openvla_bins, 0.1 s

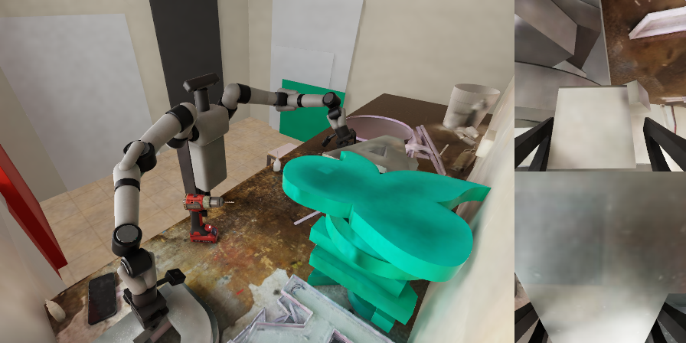R -300 395 681, -16 86 48, 74 43 -52, 70. L 435 -91 1145, 52 81 27, 43 -52 74, 74. Camera 804, 0 -83 -56

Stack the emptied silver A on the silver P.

128 128 128 128 128 128 82 128 128 128 128 128 127 246
